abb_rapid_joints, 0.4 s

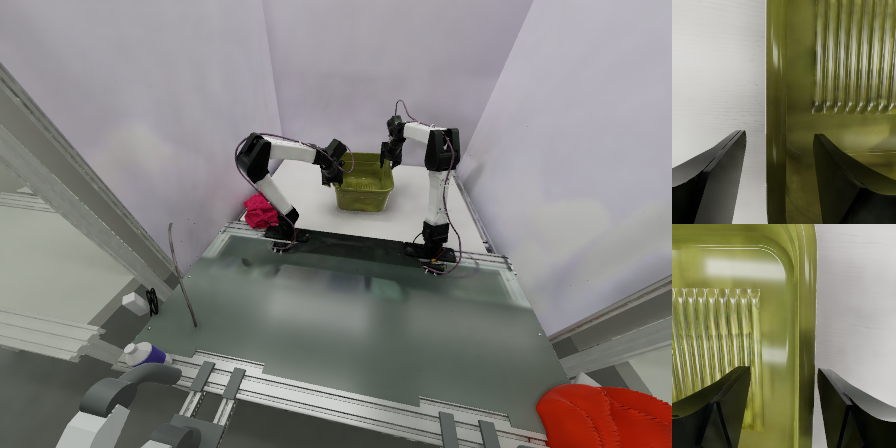R joints 25 113 102 -46 6 21, 437 -111 151, 54 13 -83, 6 -99 -12, 47. L joints -43 70 48 -30 -25 -42, 259 139 126, 70 -5 -71, 8 -98 15, 48. Camera -606 -9 687, 72 11 -69, 16 -99 1
T_ROB_R: MoveAbsJ [25.3,113.2,102.0,-46.2,6.2,21.3], vmax, fine, tool0;
T_ROB_R: g_MoveTo 47.1;
T_ROB_L: MoveAbsJ [-43.4,69.6,48.0,-30.5,-24.7,-41.8], vmax, fine, tool0;
T_ROB_L: g_MoveTo 47.5;

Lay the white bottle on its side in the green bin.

T_ROB_R: MoveAbsJ [25.7,114.3,106.8,-53.0,2.3,20.6], vmax, fine, tool0;
T_ROB_R: g_MoveTo 54.6;
T_ROB_L: MoveAbsJ [-43.7,67.3,51.2,-36.8,-26.5,-43.0], vmax, fine, tool0;
T_ROB_L: g_MoveTo 54.9;
